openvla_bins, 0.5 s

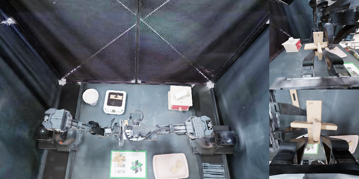R 23 282 1025, 8 36 93, 99 -8 -5, 27. L 18 263 1066, 100 2 -2, -3 91 -42, 28. Camera 1257, 1 -43 -90

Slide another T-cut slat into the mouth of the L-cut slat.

128 132 127 128 128 128 0 128 124 130 128 127 125 0
